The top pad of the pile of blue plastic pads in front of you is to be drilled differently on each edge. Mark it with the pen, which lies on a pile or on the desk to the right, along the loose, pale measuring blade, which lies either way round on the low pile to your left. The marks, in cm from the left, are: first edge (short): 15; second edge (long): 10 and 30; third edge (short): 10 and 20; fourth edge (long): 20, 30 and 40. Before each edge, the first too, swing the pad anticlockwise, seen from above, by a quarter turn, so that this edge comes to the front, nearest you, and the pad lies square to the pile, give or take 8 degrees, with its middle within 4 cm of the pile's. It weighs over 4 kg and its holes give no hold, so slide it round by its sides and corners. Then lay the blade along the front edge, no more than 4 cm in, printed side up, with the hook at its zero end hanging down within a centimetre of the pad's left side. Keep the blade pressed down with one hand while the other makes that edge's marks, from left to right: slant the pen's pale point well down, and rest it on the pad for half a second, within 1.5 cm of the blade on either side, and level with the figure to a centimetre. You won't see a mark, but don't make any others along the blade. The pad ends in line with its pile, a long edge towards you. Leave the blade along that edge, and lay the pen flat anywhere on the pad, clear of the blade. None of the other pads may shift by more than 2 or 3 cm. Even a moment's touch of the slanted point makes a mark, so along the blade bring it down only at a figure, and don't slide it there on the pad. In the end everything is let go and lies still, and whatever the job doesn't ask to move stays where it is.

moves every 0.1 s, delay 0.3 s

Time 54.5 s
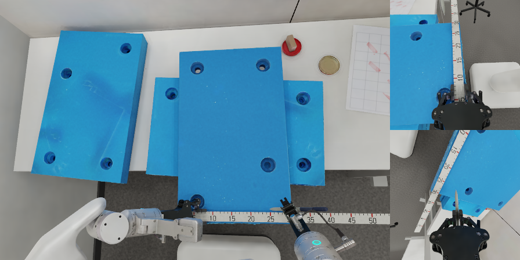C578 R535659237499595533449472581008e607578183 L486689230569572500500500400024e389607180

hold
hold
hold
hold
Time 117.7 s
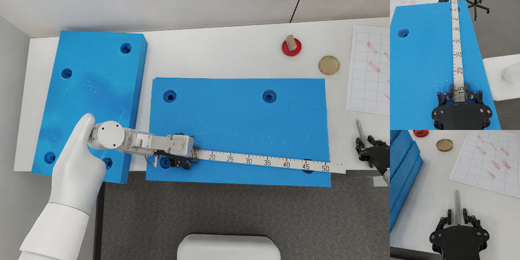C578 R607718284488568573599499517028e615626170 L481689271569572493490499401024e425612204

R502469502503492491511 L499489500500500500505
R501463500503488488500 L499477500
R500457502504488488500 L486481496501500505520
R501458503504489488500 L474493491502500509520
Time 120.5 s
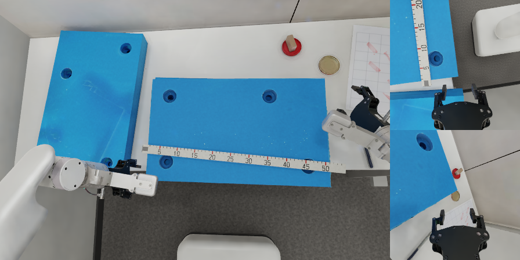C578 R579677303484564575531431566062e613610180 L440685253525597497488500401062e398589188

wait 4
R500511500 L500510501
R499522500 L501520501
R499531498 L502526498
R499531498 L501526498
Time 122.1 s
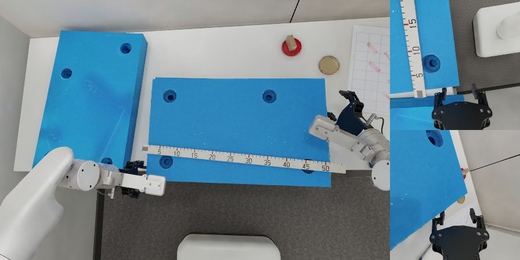C578 R576688304485564575530431566062e609614183 L442695254525597497489500401062e400593191

R489501499500496501500 L518500490499502497500
R491501500500495501500 L520500486499502496500
R492501501500495500500 L524498482498502496500
R492501502500494500500 L526497481499501496500
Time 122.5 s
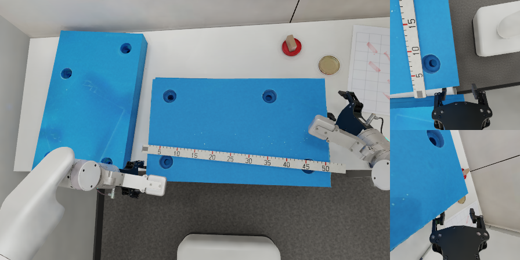C578 R576688304484565575529431566061e609614183 L442695253524597497489500401062e399594190

R492500503501493500500 L526497481499500496500
R492500503501493500500 L526496481499500496500
R491500503500494500500 L526496482499501497500
R491500503500494500500 L526496482499501496500
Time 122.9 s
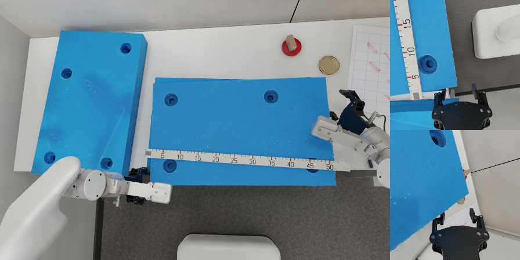C578 R577688305481564574525430567061e609614184 L446696248525597497491499400062e397594189

R490500503501493500500 L526495483500500496500
R490500503501493500500 L526495483500500496500
R490500504501493500500 L526495483500501496500
R489500504501493499500 L526495484500501496500
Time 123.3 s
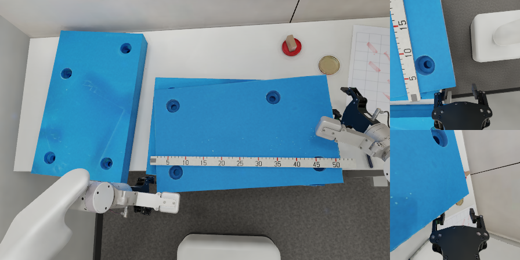C578 R579688307478564574518429568061e607614185 L451696241526597498495499400062e395593187

R488500504501493499500 L526494484500501496500
R488500504501493499500 L525494484500501496500
R488500504501493499500 L525494485500501496500
R488501503501493498500 L525494486500500497500
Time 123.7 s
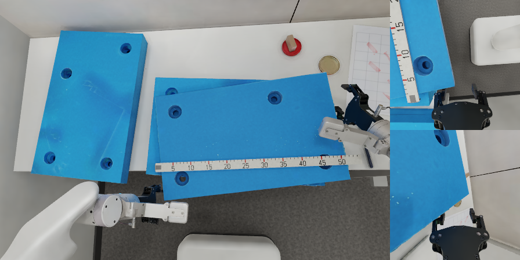C578 R580688309475563573512427567061e606614187 L457696235527596498497499400062e394593185

R488501504501493498500 L526495485500501496500
R487501504501493498500 L526495484500502496500
R487501503501493498500 L525495486500501496500
R486501503501493498500 L525495487500500496500
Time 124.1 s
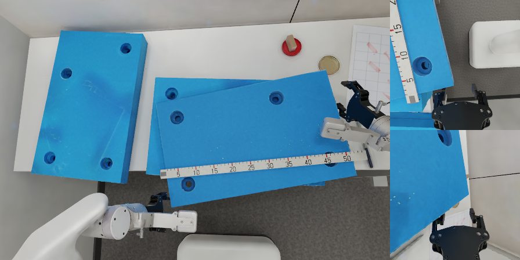C578 R581688311473563573504425566061e603615189 L462696230528596498499499400062e393594185

R486501504502493498500 L526495486500501496500
R486501504502493498500 L526495487500501496500
R486502503501493498500 L525495487500501497500
R486502503501493498500 L525495488501501497500
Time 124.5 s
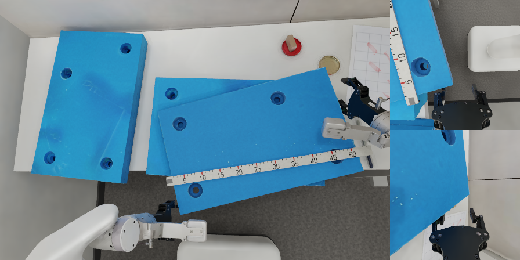C578 R581688313472563573495423564061e601615191 L468696225529596499501498400062e393595185

R487502504501493498500 L526495489501501496500e501509502
R487502504501493498500 L526495489501501496500e502510503
R487503504501493498500 L526495490501500496500
R487503503501493498500 L525495491501500497500
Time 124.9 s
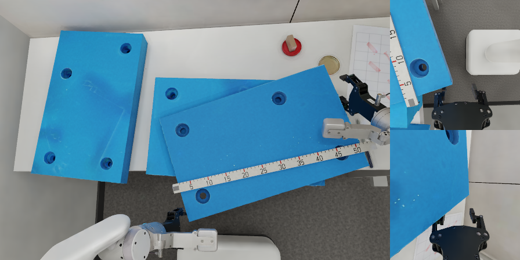C578 R581688315471563572488423562061e598616193 L473695221530595499503498400062e394596186

R497502503501497499500 L512496494500500498500
R506500503501500500500 L499498497500499499500
R508488503500507503500 L494482500505503500500
R510476503499513506500 L493467500509508500500
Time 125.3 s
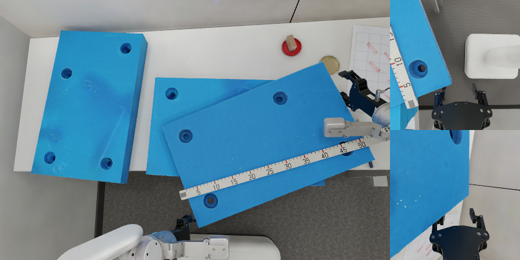C578 R581688318469562572480422559061e594616195 L480695217531595499505498400062e394598186

R506470497499515508500 L495471514511509499500
R504473491499517509500 L495482527512509499500
R500485480499515508500 L495492533511508500500
R499494473499514507500 L495496535509507500500
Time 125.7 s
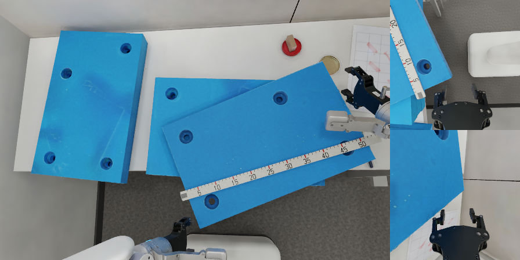C578 R584681318477561576496422562061e599614192 L478686219533594507496509400062e391595183

R498499477499510506500 L497499527506506500500
R498500477499510506500 L497499527507506500500
R498502473499513507500 L496499532508507500500e502504504
R497503476499509506500 L496499527506505500500e502505503
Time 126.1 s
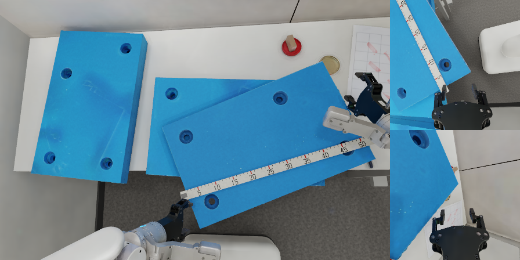C578 R584677311486560579515423562061e609610184 L476683231534593516486522403062e392592182

R498503475498509506500 L498500526506505499500
R499502472498513507500 L498500531508507499500
R497502476499510505500 L496500526507505500500
R497503476499510505500 L496501526507505500500
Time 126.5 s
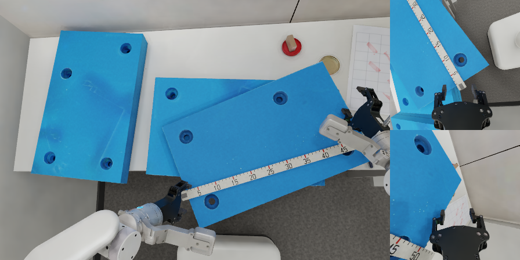C578 R583677302493560579531426559061e614610178 L475682243536590523477532408062e393593184

R498502473499513507500 L497500531508507499500
R497503476498510506500 L496501526506506500500
R497504475498510506500 L496501526506506500500
R497502472499513507500 L497501531508507500500
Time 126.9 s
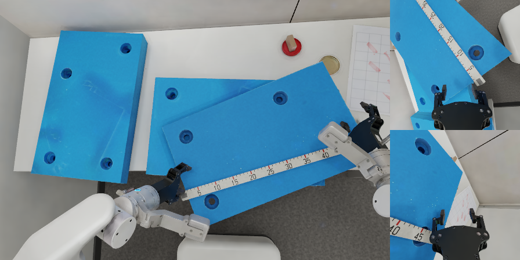C578 R582677292502561579548430553061e618612173 L474681256540587530469543415062e395593186

R497504476499510505500 L496502526507505500500
R497504477498510505500 L497501525506505500500
R498503475498511506500 L497501527507506500500
R497503477499509505500 L497501526506505500500
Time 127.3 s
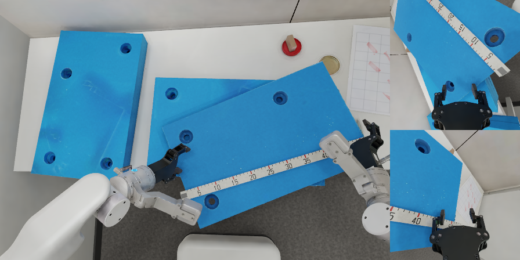C578 R580678281511563577563436543061e620614168 L473680269544582536461553425062e398595189

R499504486499505503500 L498502514503503500500
R498503489499504503500 L499501512503502500500e503508503
R500501488499506503500 L500501512503503499500
R499501488499505502500 L500501512503503499500
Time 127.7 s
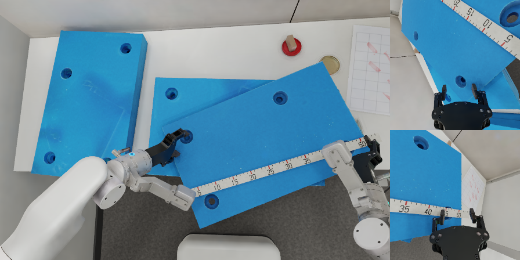C578 R580678273516565575572440536061e620617166 L472680278546579539456559432062e401596192

R499501490499504502500 L499501510502502500500
R499502492500503502500 L500501508502502500500
R500501494500503502500 L500502507
R500502493499503502500 L500502506501502500500
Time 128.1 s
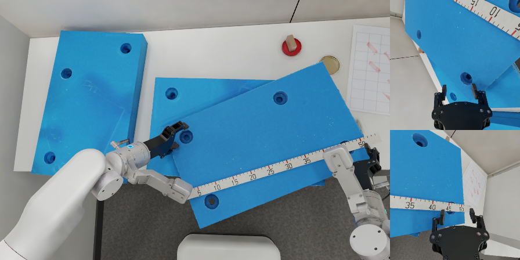C578 R579678269519566572577444531061e621618165 L472679284548577541454563437062e402598193

R500500494500503501500 L500501506502502500500
R500501493500503501500 L499501507
R499501496 L500502503
hold
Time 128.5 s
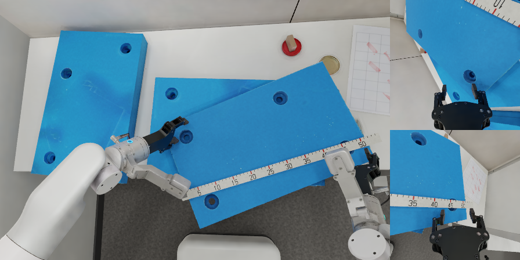C578 R579678266522567572579445527061e621619164 L471679287549576543452565440062e404599195

L501501499
hold
hold
hold
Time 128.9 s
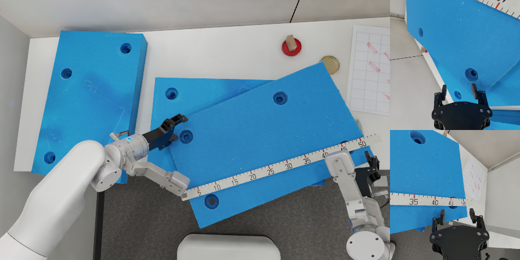C578 R579679265522567571580446526061e621619163 L471679288549576543452565440062e405600195

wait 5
R506501491499506503500 L499500515504504500500
R512502483499511506500 L497500530508508499500
R512502485499509505500 L496501528507506500500
R513503483499510504500 L496503528508506500500
R515503481499513506500 L497502533510508499500
R511504485499510505500 L496504525506505500500
R507510492499505502500 L498512511
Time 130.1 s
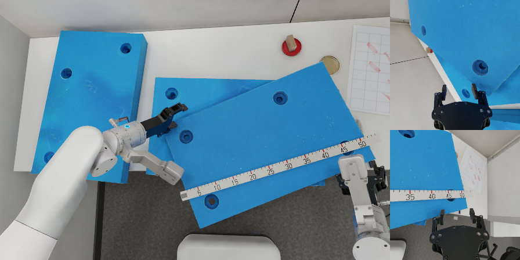C578 R584679259527570567587453514061e622619160 L471679299556570545447572454062e413604200

R504518495499503501500 L499519504
R503525497 L499525500
R500529499 L499526499
R498519501 L500516497
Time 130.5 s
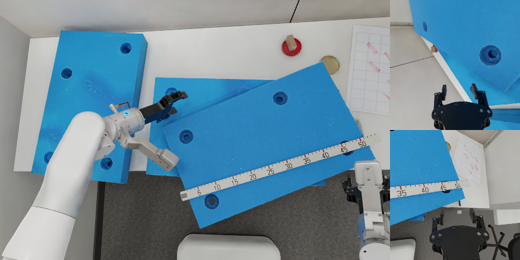C578 R587682255530571563590458505061e623619158 L470681306558567546446574461062e421609203

R497508503 L501506495
R497500506 L501501495
R497498506501499500500 L501499496
R496496506502499501500 L502500496500501500500
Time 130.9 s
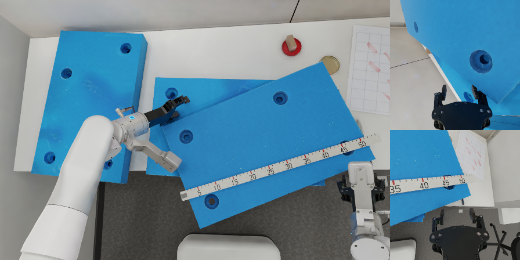C578 R587690255531572562591458504061e622622159 L471689305558567546446574460062e424614204

R496496505 L504502496
R497497508 L501502495
R496497512501498500500 L499502494499499500500
R495496516502497501500 L496503492499498500500
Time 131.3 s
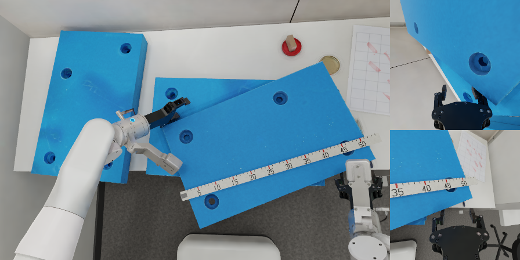C578 R586690256530572563591458505061e621622160 L471689304558567547446574461062e421613203

R494496517502497501500 L495502491499498500500
R493496520501497500500 L494502489499496500500
R492496522501496500500 L494502488499495500500
R491495524502495500500 L494502485499496500500
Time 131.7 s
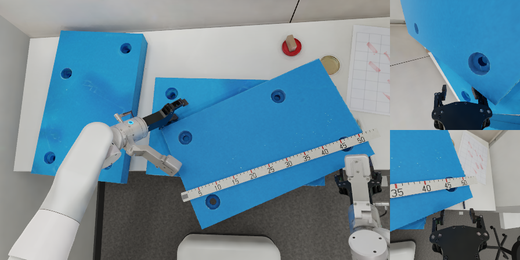C578 R586690259529572563590458507061e620623162 L469689303557567548447574459062e418611201

R491495524501495500500 L494502485499496499500
R490495524501495500500 L494502483499495498500
R489495525502495500500 L494502482499494499500
R489495525501494500500 L496502481499494499500
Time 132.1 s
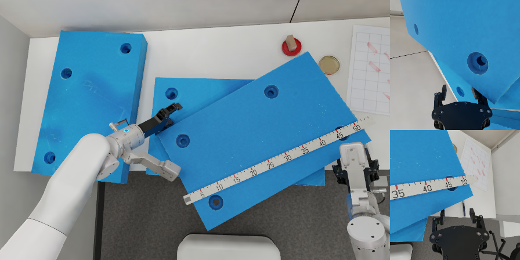C578 R584690268526572564589456512061e618623166 L465689299552567553452575454062e409608197

R488496525501494499500 L497502480498495498500
R487495526501494499500 L498502478498494498500
R486495526501493499500 L498502477499493498500
R485495526502493499500 L500501474499494497500e481502482
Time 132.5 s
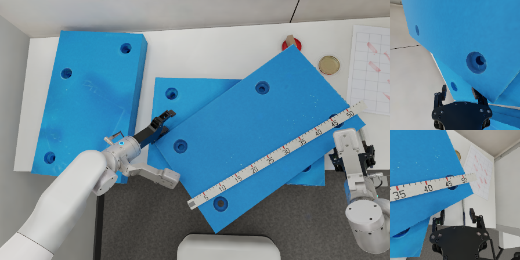C578 R583690276523571566587454519061e615624171 L461689293547566558458575449062e401607192

R484495526502493500500 L501501473498494497500e483503482
R483495526501492500500 L504502472496493496500
R483494526501492499500 L506503471495494495500
R482494526502491499500 L508503470493495494500
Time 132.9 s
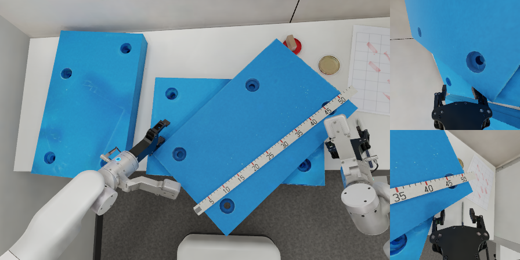C578 R581690284520571568584452525061e612623176 L458688287542565563465576445062e395606186

R481495526502490498500 L508502471491495494500
R479495525501489498500 L509501473491495494500
R478493524502488498500 L509500475491495493500
R476493524502487498500 L510500476491495493500
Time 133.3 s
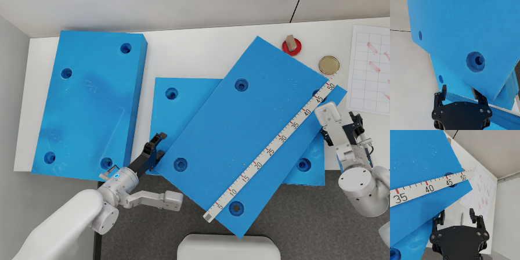C578 R578690293515570570579449534061e608622182 L457689277539567563477573436062e390606180

R475494523502487498500 L510500477492494494500
R474493522502487497500 L510500477492494494500
R473494521502487497500 L510500478492495494500
R471494521502487498500 L510500479492495494500
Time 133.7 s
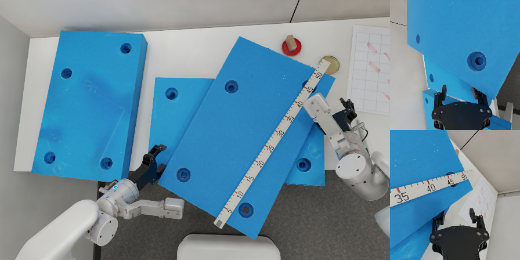C578 R573690302508569572570445545061e604619187 L458690268538572558490566425062e387606177

R470495520502487498500 L511501479492495495500
R469495518502486497500 L512501479492495496500
R468495517502486497500 L512500479491495496500
R467496516502487498500 L512500480491496497500
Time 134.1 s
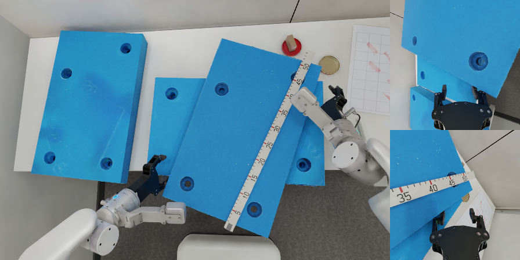C578 R567690310500568574559440555061e598617192 L459690261537576554503557418062e385606174

R467497516502487498500 L512500481492496498500
R466497514502487498500 L512500483492496498500
R465497513502487497500 L513500483492496498500
R465497512502488497500 L513500484493496499500
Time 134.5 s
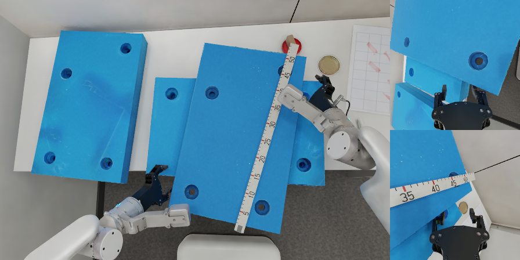C578 R560689317492566575545436562061e591616197 L461691254535581548513546412062e385606173

R467497509501489498500 L513500485494497499500
R471498506501491499500 L511500489496498499500
R484498503501495500500 L507499495
R493498501500498501500 L503498498
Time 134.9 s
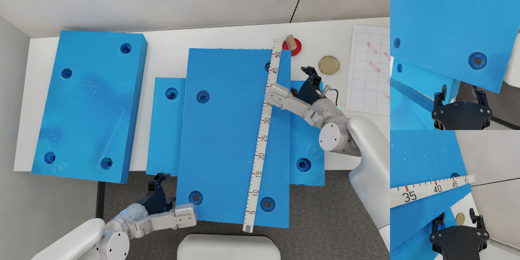C578 R552689323484565574531432566061e583617201 L463692247531586540522535409062e385606174

R498499500500499500500 L502498499
R500499500 L501499500
R503499501500500500500 L499499500
R505498501500501499500 L498499501500500500500
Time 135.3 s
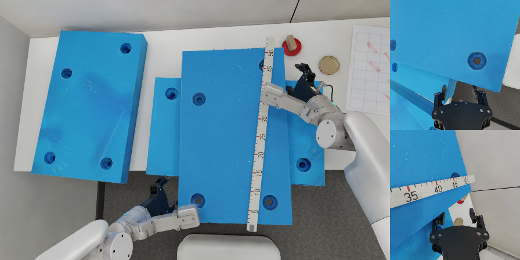C578 R550688324482565574529431567061e580617202 L464692246531587539523533408062e386607175

R507499501 L498499501
R506498502 L498499501e499504498
R505498502 L498500501e499504498
R503499501 L498501500
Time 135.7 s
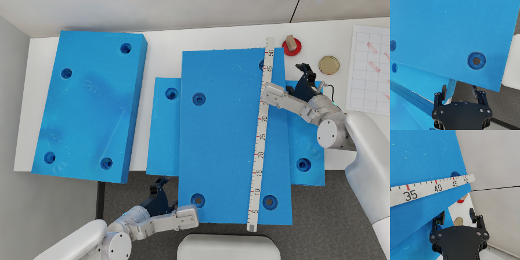C578 R550688324483565574529431567061e580617202 L464692246532586539522533408062e385607174

L498500500
hold
hold
hold
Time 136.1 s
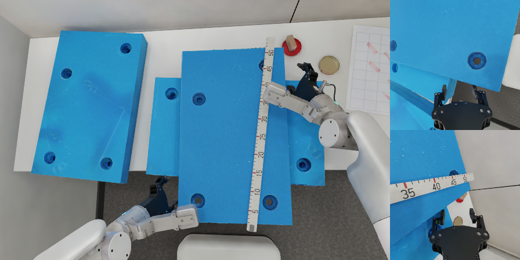C578 R551688324483565574529431566061e580617202 L464692246532586539523533408062e385607174

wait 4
R507481498499506505467 L497485500501493497500
R513462496498511511467 L495470501501485494500
R522468491499510512478 L503474501501486494480
R528489484499508510495 L511485500501489494480
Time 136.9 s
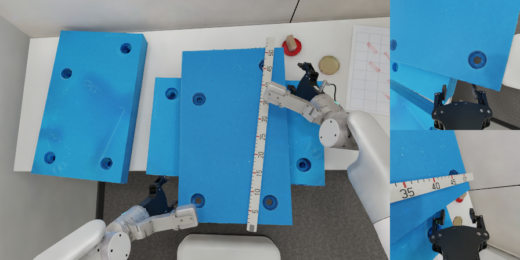C578 R552687324484565574531432567056e582616201 L463691246531586540525533409062e385607173

R530503480498508508500 L514491498500490495487
R529506479498508508500 L518496498500490495500
R529507478498508508500 L525499498500491495500
R531508477498508508500 L527502496500491495500
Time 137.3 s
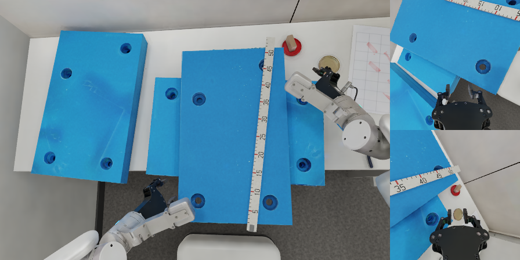C578 R562679318485564575551440562029e595612195 L465681247529583548547531417043e384609171

R520506485499505505500 L518502497500495497500
R520506485498505505500 L517503497500494497500
R523506481498506508500 L521501499500490495500
R532507478498508508500 L528501496500491494500
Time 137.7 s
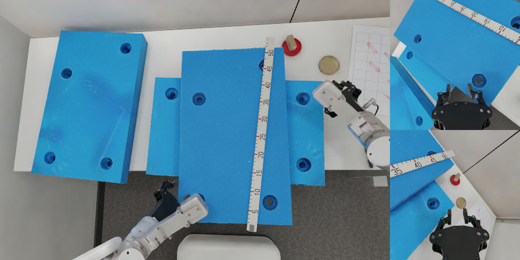C578 R572680311485564575562446558029e605613188 L473681247528581552558528424042e387614175

R521506485499505505500 L518501498500495496500
R519505485499505505500 L519501497500495496500
R522505481498507508500 L522501499500490496500e517512515
R531507477498508508500 L527502497500490495500e521515517
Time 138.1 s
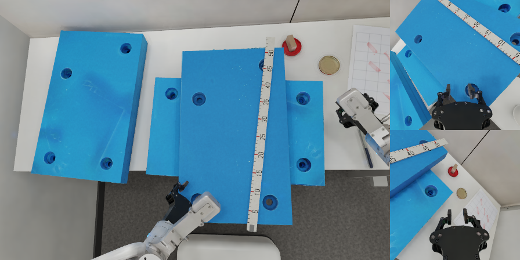C578 R582683304486565575572454553029e612614180 L481681246527579556569525432042e392621180

R520505485499505505500 L517502498500495497500
R520506485499505505500 L517502498499494496500
R523506482499506508500 L521501500500490495500
R532509477498508508500 L528502497500490495500
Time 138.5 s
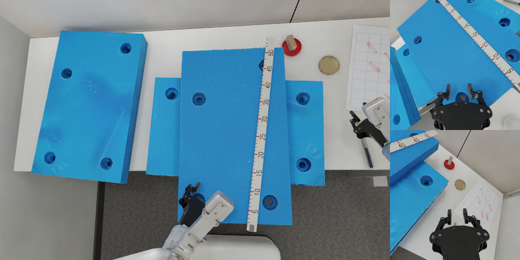C578 R590684297486565575580462547029e617614174 L489681246524577559578522441042e398625184

R519506485498505504500 L517502498500494497500
R516511487498506505500 L520501498500493496500
R518517485498508510500 L525501500500488494500
R520519485498508508500 L527502496499491494500
